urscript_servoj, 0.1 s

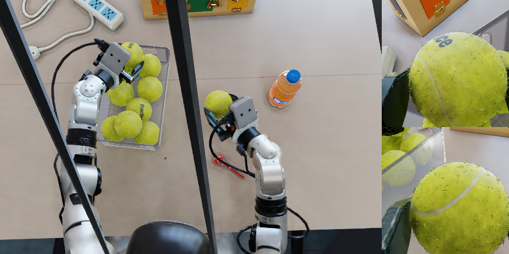R joints -34 -13 -1 -9 15 50 30, 377 -43 110, 70 65 -30, 63 -76 -15, 62. L joints -61 35 -11 49 -8 19 -35, 478 186 93, 82 -33 -46, -47 -86 -22, 64. Camera 98 -16 932, 25 3 -97, 13 -99 0
servoj([-0.5961, -0.2330, -0.0159, -0.1579, 0.2639, 0.8737, 0.5308]) # right
rq_move(62) # right
servoj([-1.0623, 0.6056, -0.1934, 0.8525, -0.1426, 0.3238, -0.6058]) # left
rq_move(56) # left

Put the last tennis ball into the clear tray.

servoj([-0.7163, -0.1304, 0.0586, -0.0689, 0.2404, 0.8929, 0.4660]) # right
rq_move(118) # right
servoj([-1.0751, 0.6271, -0.1948, 0.7930, -0.1452, 0.3696, -0.6207]) # left
rq_move(15) # left
